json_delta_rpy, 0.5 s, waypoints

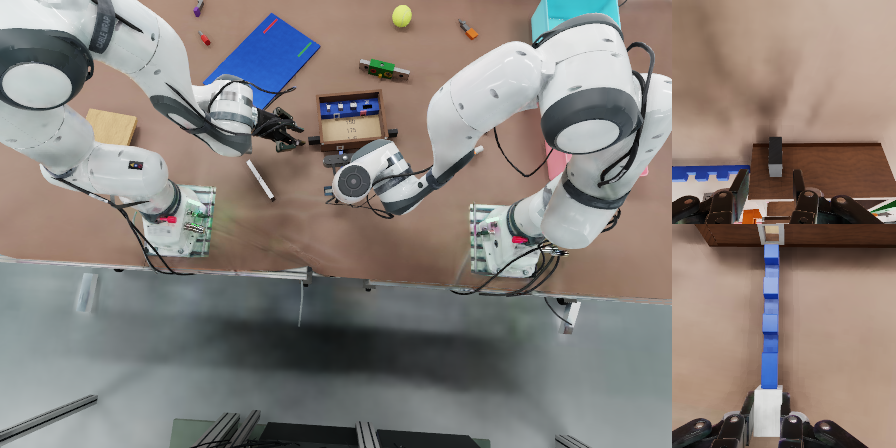R 86 -7 22, 25 4 -97, 16 -99 0, 20. L 242 144 75, 13 -70 -71, 98 18 0, 38. Camera -246 9 1035, 22 1 -98, 6 -100 0

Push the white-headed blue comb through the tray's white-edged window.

{"right": {"grip": 0.00}, "left": {"position": {"x": 8.1, "y": -24.8, "z": -27.6}, "rotation": {"roll": 0.1, "pitch": 0.1, "yaw": -0.8}, "grip": 0.45}}
